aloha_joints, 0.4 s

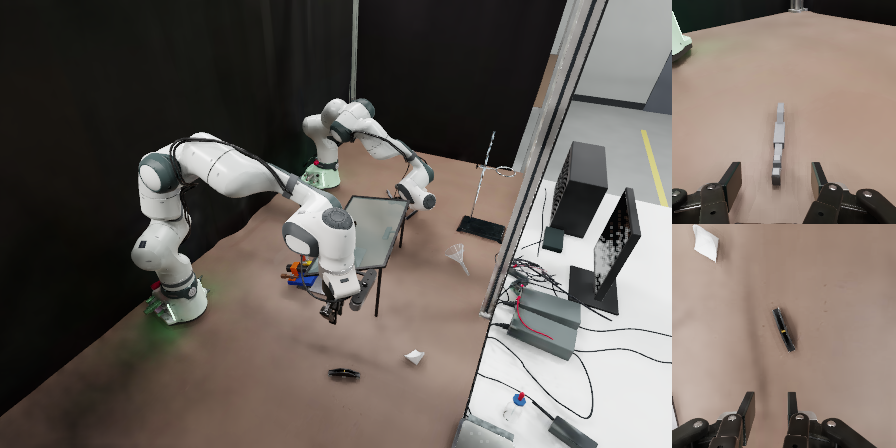R joints 23 13 -21 -102 7 113 -4, 611 -485 280, -4 4 -100, 3 -100 -4, 30. L joints -48 54 36 -103 0 96 -147, 410 536 28, -63 59 -50, 69 73 -1, 62. Camera 954 -1103 1122, -39 70 -60, 88 48 0
[-0.845, 0.946, 0.623, -1.795, 0.006, 1.672, -2.571, 0.70, 0.394, 0.232, -0.362, -1.788, 0.121, 1.971, -0.074, 0.34]

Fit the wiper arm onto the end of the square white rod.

[-0.875, 0.943, 0.647, -1.856, -0.006, 1.725, -2.560, 0.70, 0.394, 0.232, -0.362, -1.788, 0.121, 1.971, -0.074, 0.33]
